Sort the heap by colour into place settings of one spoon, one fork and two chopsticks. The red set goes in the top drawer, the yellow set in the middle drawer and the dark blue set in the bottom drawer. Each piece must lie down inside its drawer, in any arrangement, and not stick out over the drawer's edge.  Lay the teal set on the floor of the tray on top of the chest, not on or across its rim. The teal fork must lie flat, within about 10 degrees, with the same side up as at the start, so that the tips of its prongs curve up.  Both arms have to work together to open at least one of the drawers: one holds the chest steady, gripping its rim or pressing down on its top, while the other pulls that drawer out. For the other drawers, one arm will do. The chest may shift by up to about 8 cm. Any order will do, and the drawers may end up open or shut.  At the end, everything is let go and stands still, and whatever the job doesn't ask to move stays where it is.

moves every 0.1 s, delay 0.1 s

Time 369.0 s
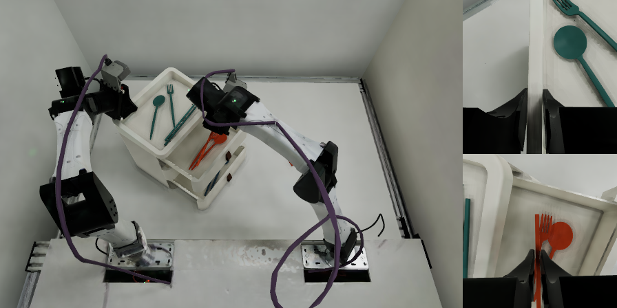C560 R488686383496577563590530469004 L428681395551551570580501441015

R497515508500502498497
R499511507501502498497
R499509506
R499509506501502498497
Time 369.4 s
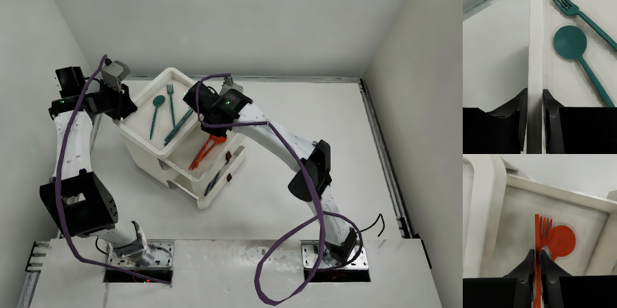C560 R486691384498578562591527468004 L428681395551551570580501441015

R500512506500502497497
R500515505499502497497
R501514504499501497497
R502508503
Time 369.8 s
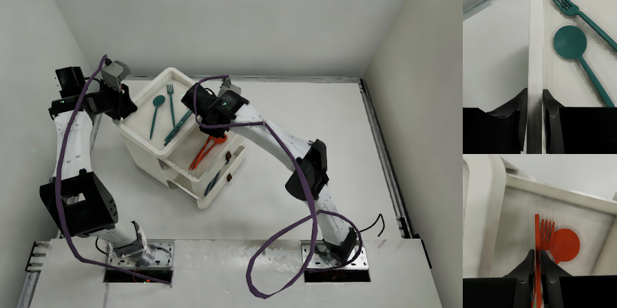C560 R485694385500579561591526468004 L428681395551551570580501441015

R503503503501501498514
R503503503501501498512
R503503503501501498510
R503503503
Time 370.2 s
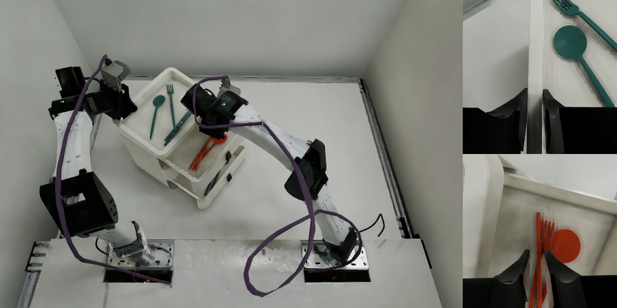C560 R485695385500579561591525468015 L428681395551551570580501441015

R503503503
R502503503
R502503502
R501502502
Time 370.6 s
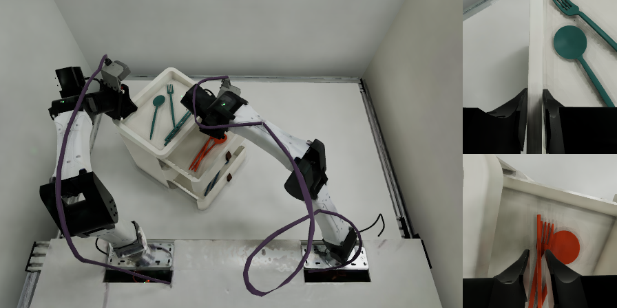C560 R486695385501579562591524467015 L428681395551551570580501441015

hold
hold
R501498500
R501498500
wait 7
R502484499502500503507
R504469497503500505507
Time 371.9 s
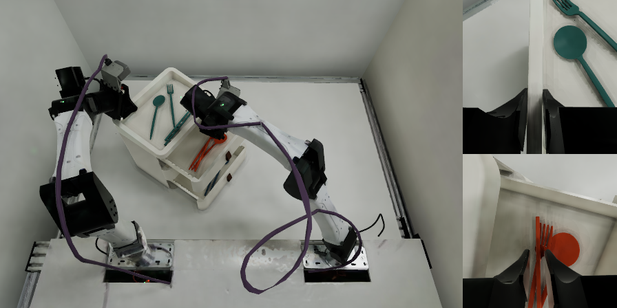C560 R486696385502579562592523467016 L428681395551551570580501441015

R511455499505498506505
R518440502506496507500
R530443509504491504500
R538453516501487500500
